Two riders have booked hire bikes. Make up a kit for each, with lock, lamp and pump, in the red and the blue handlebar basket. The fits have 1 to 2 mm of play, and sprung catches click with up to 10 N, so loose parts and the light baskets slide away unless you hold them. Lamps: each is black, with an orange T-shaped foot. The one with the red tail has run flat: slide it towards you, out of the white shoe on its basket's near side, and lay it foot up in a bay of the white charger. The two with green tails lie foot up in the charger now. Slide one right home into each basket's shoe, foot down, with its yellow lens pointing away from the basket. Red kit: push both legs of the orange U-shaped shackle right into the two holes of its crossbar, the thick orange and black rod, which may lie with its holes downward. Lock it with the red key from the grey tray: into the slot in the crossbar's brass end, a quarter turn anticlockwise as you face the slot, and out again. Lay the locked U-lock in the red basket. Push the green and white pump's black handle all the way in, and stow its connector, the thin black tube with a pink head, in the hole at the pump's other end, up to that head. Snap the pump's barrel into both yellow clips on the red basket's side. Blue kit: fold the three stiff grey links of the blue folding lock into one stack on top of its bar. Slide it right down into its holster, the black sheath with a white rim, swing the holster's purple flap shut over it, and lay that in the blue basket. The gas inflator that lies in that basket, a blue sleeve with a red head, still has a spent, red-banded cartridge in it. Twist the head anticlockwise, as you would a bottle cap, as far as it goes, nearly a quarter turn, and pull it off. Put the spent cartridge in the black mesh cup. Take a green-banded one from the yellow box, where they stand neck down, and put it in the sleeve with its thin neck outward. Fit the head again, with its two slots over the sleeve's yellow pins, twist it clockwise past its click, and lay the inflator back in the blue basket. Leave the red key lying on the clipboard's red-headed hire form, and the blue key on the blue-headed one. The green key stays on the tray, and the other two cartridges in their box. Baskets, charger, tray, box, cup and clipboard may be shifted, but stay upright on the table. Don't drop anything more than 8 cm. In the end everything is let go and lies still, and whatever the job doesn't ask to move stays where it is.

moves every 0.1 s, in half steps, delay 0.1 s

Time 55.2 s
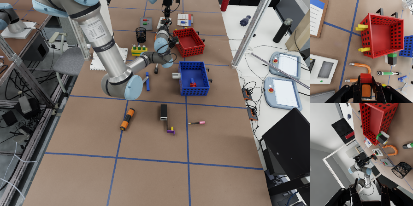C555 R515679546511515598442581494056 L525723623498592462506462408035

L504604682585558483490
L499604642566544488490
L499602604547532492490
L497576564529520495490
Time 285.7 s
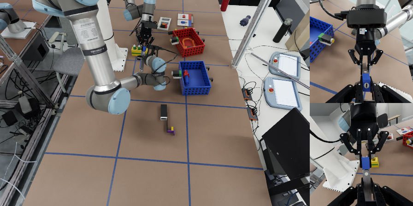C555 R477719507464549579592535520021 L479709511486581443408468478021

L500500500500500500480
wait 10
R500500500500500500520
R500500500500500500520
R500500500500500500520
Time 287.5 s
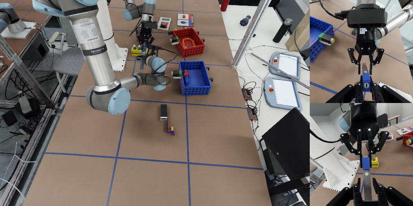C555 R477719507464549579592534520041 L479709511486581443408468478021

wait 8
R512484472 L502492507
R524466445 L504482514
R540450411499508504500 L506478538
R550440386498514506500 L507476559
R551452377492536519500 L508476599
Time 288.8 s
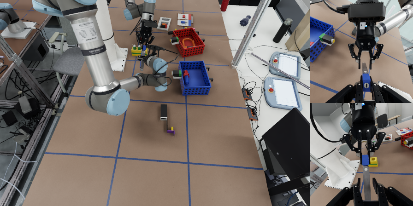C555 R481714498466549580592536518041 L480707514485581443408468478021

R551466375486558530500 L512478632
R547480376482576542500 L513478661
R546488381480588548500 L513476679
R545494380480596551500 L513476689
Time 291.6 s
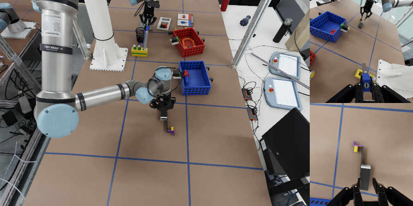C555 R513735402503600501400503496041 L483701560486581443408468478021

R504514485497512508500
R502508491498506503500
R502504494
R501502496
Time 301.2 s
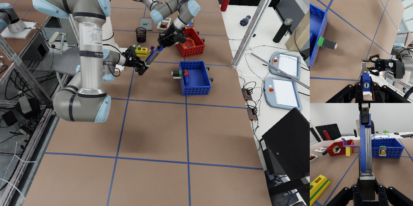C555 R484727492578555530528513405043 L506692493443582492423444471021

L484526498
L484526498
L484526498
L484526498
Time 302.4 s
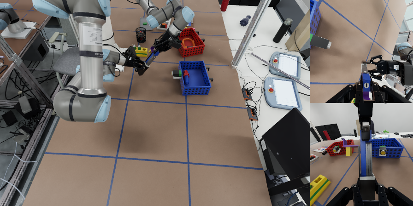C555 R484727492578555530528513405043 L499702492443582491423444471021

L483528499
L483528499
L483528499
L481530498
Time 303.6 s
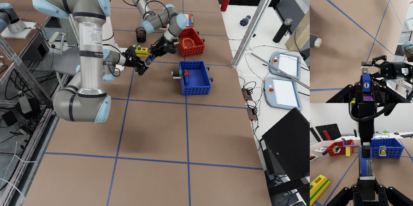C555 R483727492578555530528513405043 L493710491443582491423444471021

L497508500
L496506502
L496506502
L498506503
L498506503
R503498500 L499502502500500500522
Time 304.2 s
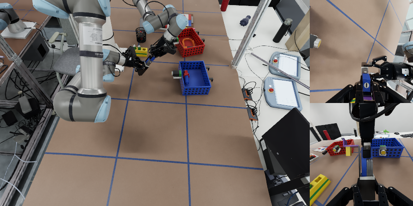C555 R483727492577556530528513405043 L493711491444582491423444471021

R503496500 L500500500500500500522
R503496500 L500500500500500500522
R503496500 L500500500500500500522
R503498500 L519472502500500500521
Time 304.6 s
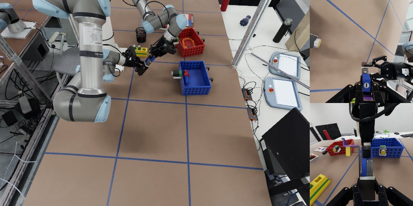C555 R483727492578555530528513405043 L493711491444582491423444471037

L537444504500500500505
L545410520487496497500
L549380534475494493500
L525372558455488490500
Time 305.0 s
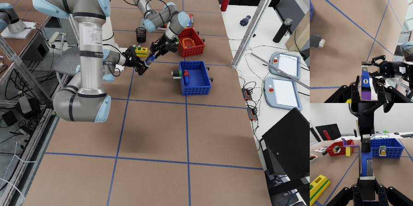C555 R484726492578555530528513405043 L497704492444582489423443472043

L502372581437482486500
L483378592427480486500
L470382596423478485500
R499472520508486499490 L462382600420478485500
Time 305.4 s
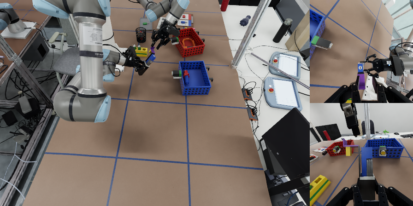C555 R484727492578555530528513405043 L497690501451579464421442481042

R499444543518472497490 L459384603418478484500
R499402576532452492490 L455378608414476483500
R498370598542436490490 L454372612410474482500
R498346616550424486490 L451366619405474481500
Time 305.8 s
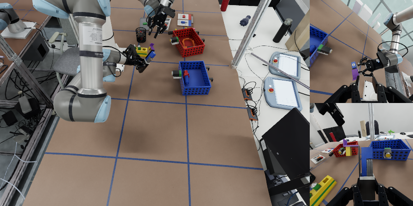C555 R484719498573551545540520411043 L493677512461565435418444493042

R496330627554416484490 L450358624400472482500
R495320632556412484490 L445356627397472479500
R492316632558410482490 L445352630395472481500
R492314629558410482490 L449362623402474481500
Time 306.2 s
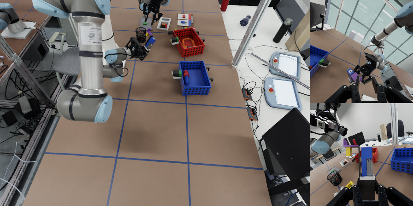C555 R484700514554534577568535436043 L487661526475536410413451505042

R490316628556410481490 L453372614410476485500
R490334612549420483490 L466406585435482489500
R491354598545428485490 L480436558457488494500
R493396566532448489490 L488464534475494496500
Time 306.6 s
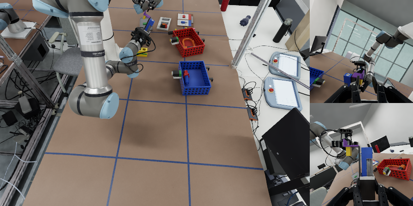C555 R483679529525511596587541473043 L482648539485504401409460512042

R495434542521466493490 L493480518487496497500
R497464520511482496490 L497490508494498498500
R497482510504492498490 L499494504
R499492504
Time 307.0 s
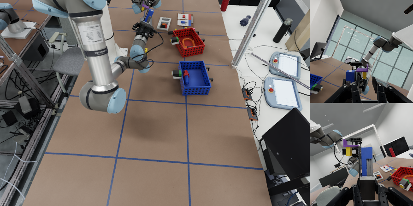C555 R483671534512502599591540489043 L481645541487499401409461513042

R499496502
hold
hold
hold
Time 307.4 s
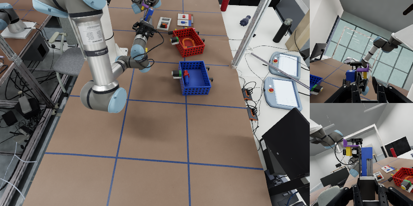C555 R482671534511502599591540489043 L481645541487499401409461513042

hold
L500500474500500503486
L497498452501500506486
L496500441501500506486
L494502437
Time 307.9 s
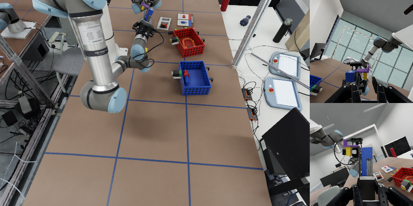C555 R483671534511502599591540489043 L481645538487499401409461513037

L495502452500500503492
L495502468
L497502482
L497502490
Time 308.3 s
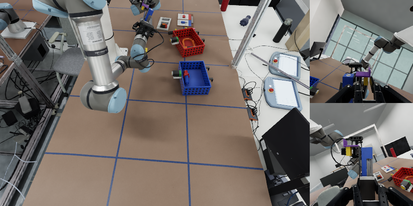C555 R482671534511502599591540489043 L480645532487499401409459513028

L499502494
hold
hold
hold
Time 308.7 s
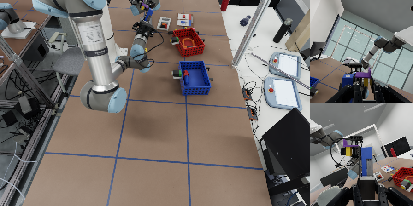C555 R482671534511502599591540489043 L480645532487499401409459513029

hold
hold
L500500500500500500472
L499500502500500500472
L499500502500500500472
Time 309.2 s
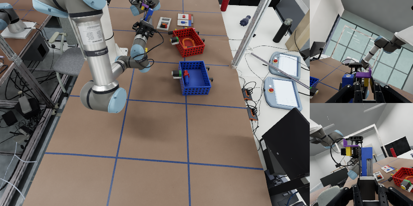C555 R482671534511502599591540489043 L480645531487499401409459513029

L499500502
L502500501500500500479
L502500501500500500488
L502500501500500500488
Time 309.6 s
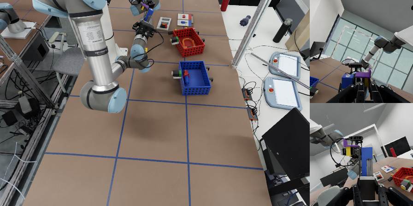C555 R482671534511502599591540489043 L480645532487499401410459513013

L502500501500500500488
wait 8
L500492500501500524490
L500486500505500548490
L501478498509500579490
L504470498513500602490
L508466496516502618490
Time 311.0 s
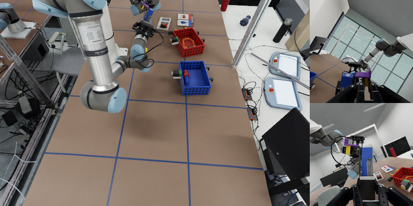C555 R482671534511502599591540489043 L480643532487498401421440512013

L514464496518502629490
L518466497519502633490
L522468495518502635490
L525472494520502636490
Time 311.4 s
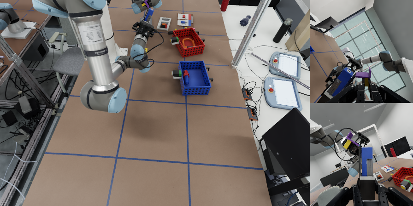C555 R482671534511502599591540489043 L482639532487499401463407506013

L529476495519502637490
L533482493519502637490
L536486493519502637490
L536492493519502637490
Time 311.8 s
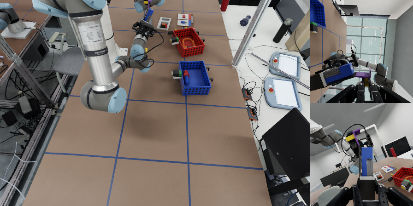C555 R482671534511502599591540489043 L486636531487499401519402499013

L536498493519502637490
L536504493519502637490
L535508492519502637490
L533514493519502637490
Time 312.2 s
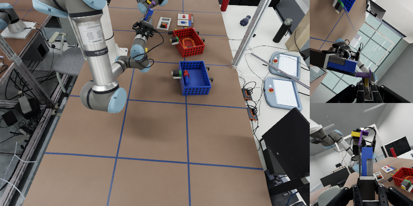C555 R482671534511502599591540489043 L491636531487499401569428492013

L531518494519502637490
L527522496517502633490
L522524495516502631490
L517524495513502612490
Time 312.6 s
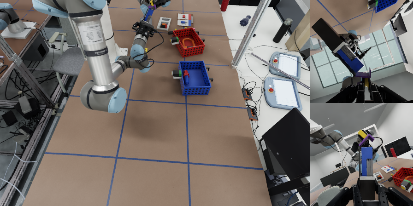C555 R482671534511502599591540489043 L495638530487499401597478488013

L514522496512502597490
L508518496509502581490
L505516497510502571490
L504516498507502565490
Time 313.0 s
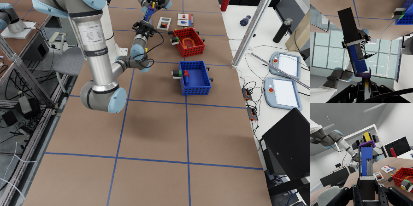C555 R482671534511502599591540489043 L496641530487499401598518487013

L502514497507502562490
L500510497505502545490
L500506497504500531490
L498504496502500517490
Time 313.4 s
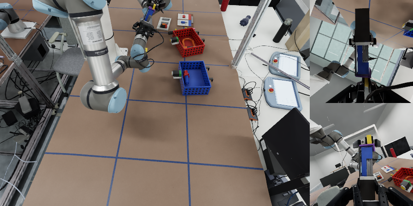C555 R483670534511502599591540489043 L497643530487499401591540488013

L497500498501500508490
hold
hold
hold
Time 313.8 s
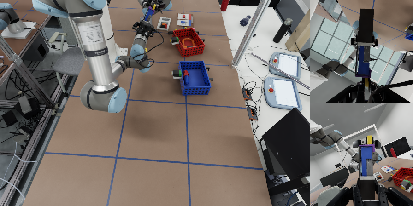C555 R483670534511502599591540489043 L497643530487499401589543488013

hold
hold
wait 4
L500500500500500500518
L500500500500500500518
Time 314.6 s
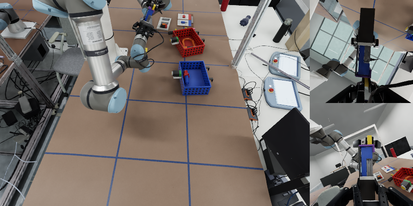C555 R482670534511502599591540489043 L497643529487499401589544488013

L500500500500500500518
L500500500500500500518
L500500500500500500517
L503504500
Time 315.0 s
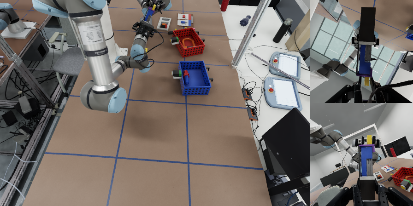C555 R482671534511502599591540489043 L496643529487499401589543488031

L503504500
L503504500
L503504500
hold
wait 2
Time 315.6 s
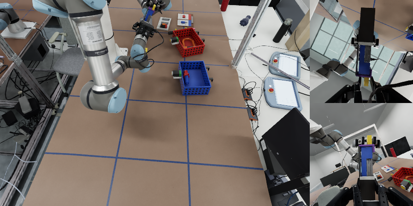C555 R482671534511502599591540489043 L497643529487499401589544488031

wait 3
L504498531
L509500563
R529518482487496497490 L511498586518490509500
R557536464471492495490 L512494597535480517500
R601564434449486493490 L512492588554468525500
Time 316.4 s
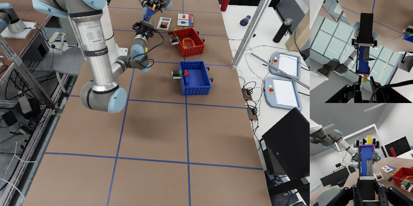C555 R484672533510504599591539489043 L498643536489503401589546491031

R634586412433482491490 L510488577565460531500
R657600395422480489490 L506488566571458533500
R671608385416478490490 L504488559575456534500
R677610377413478490490 L502488555575456534500
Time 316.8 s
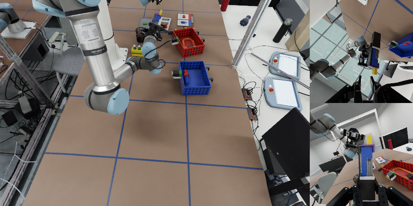C555 R499682524504532595594531486043 L500642545503529404581555519031

R680610373411478490490 L502488555572458534500
R682608371411478490490 L502488552569460532500
R682608371411478490490 L500490551563462530500
R682606371412476492490 L499490537547472522500
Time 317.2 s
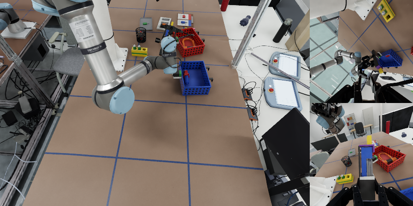C555 R521697509498565576597520485043 L500641550512557419567555549031

R679606371412476492490 L497494526532482515500
R679606371412476492490 L498496516517490508500
R677606370411476490490 L498496509508494503500
R676604369411476490490 L499498504
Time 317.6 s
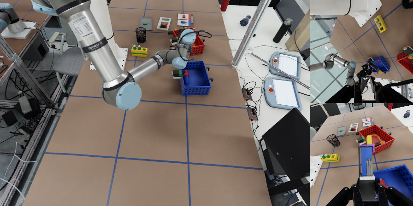C555 R543710495496588547599510489043 L500641553514568428560552561031

R676604369411476490490 L499498502
R657592380419478492490
R640580392427480493490
R598554422447486496490
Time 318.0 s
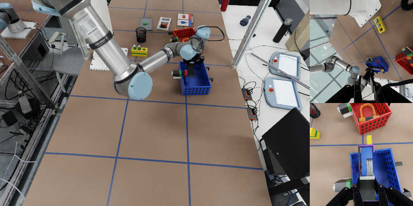C555 R564723481497599513600503496043 L500640554515568429559552562031

R562532447466492498490
R535516469481496498490
R518506484490498500490
R509502492
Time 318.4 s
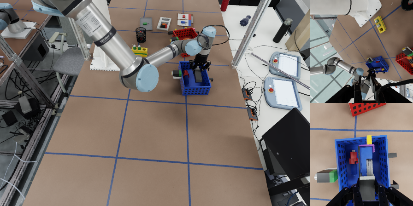C555 R571727475498600499600502500043 L500640553515568428559552562031

R504500495
hold
hold
hold
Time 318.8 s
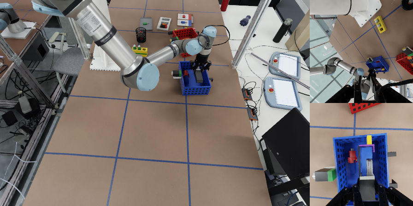C555 R572727474498600498600502500043 L500640553515568428559552562031

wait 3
R493522499
R486544499503502500490
R486572499
R486594499
R490606500
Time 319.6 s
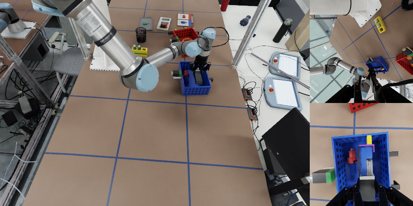C555 R571732474499600499600501499043 L500640554515568428559552562031

R493610499
R494598501
R496582502
R496562505
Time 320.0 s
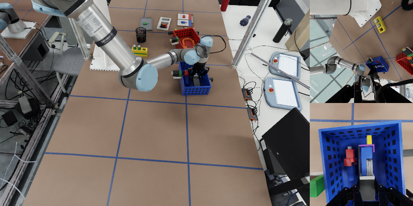C555 R570744474498600499600502499043 L500640554515568429559552562031

R498548503
R498532503
R498522503
R496514505
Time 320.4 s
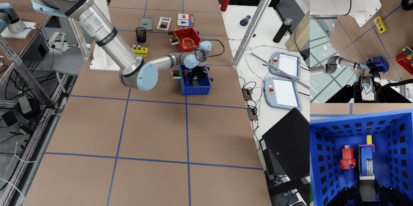C555 R570749473498600499600502499043 L500640554515568428559552562031

R496508505
R496506505
R496504505
R498504503
